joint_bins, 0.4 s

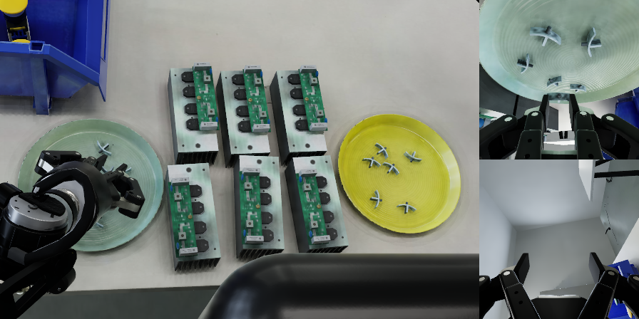R joints 43 -46 31 78 -8 15 17, 544 -208 321, 82 57 0, -11 15 -98, 77. L joints -5 38 -44 -108 -61 27 -21, 329 209 51, 58 -29 -76, 45 89 1, 26. Camera -4 201 850, 39 -18 -90, -6 -98 17

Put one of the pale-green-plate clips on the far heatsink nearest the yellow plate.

145 80 113 187 125 107 44 98 59 121 157 138 111 166 145 0
